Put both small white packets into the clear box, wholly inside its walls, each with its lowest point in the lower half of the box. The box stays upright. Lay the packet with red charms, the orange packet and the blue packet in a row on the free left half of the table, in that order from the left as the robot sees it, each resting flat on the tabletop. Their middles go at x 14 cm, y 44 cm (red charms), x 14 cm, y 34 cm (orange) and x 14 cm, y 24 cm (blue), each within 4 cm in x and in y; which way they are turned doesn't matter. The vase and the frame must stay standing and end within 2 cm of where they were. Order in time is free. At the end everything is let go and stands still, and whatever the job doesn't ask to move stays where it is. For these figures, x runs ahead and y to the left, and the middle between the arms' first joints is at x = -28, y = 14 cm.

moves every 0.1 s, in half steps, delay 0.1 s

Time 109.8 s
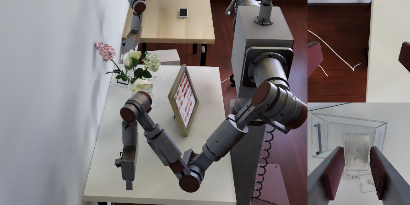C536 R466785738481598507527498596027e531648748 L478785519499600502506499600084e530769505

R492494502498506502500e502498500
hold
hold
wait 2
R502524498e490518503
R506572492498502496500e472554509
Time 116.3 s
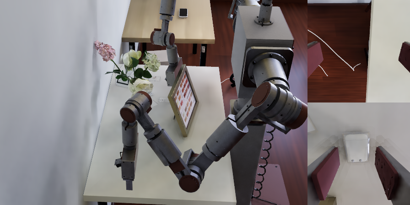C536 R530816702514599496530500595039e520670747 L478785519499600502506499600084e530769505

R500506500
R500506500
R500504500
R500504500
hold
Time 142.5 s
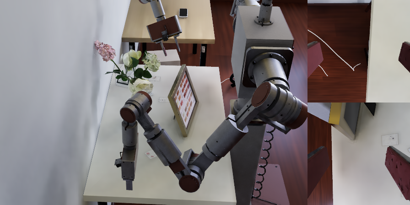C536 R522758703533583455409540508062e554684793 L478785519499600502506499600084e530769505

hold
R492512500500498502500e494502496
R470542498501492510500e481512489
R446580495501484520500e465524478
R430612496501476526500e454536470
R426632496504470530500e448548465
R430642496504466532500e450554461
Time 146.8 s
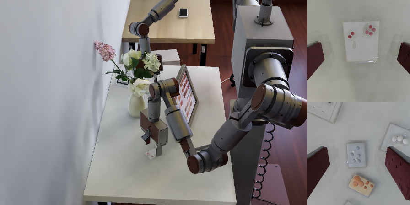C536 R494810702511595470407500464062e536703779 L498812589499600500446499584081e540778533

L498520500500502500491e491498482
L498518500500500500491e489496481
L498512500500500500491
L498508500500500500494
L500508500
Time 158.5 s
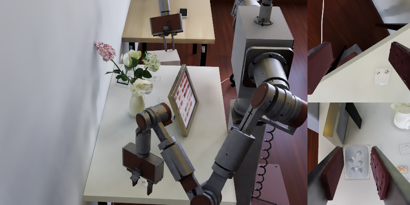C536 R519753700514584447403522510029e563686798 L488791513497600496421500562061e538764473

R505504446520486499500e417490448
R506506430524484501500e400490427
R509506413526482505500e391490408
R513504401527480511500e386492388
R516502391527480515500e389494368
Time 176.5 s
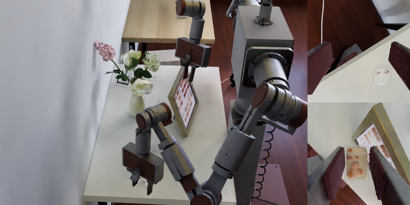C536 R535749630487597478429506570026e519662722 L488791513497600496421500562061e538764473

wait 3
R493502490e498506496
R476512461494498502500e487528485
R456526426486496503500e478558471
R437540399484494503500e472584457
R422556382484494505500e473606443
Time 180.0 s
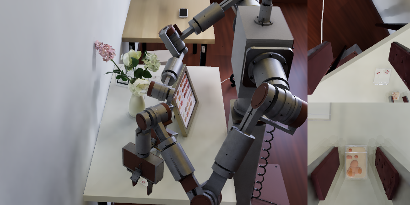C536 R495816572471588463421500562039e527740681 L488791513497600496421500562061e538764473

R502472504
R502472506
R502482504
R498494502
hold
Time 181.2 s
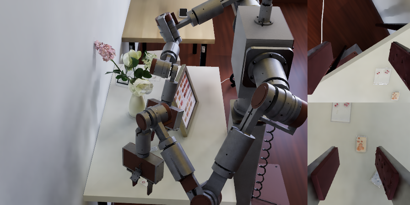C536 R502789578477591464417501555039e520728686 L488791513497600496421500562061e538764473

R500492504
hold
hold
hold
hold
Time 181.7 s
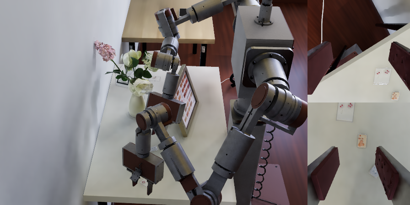C536 R503785580478591465416500554039e519724688 L488791513497600496421500562061e538764473

hold
hold
hold
hold
hold
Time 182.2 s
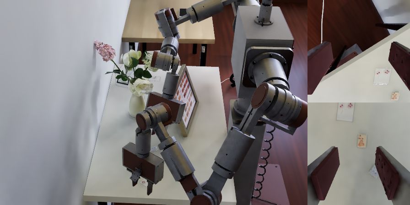C536 R503785580478591465416500554039e519724688 L488791513497600496421500562061e538764473

hold
hold
hold
hold
hold
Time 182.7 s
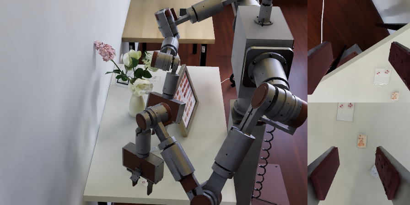C536 R503785580478591465416500554039e519724688 L488791513497600496421500562061e538764473

done
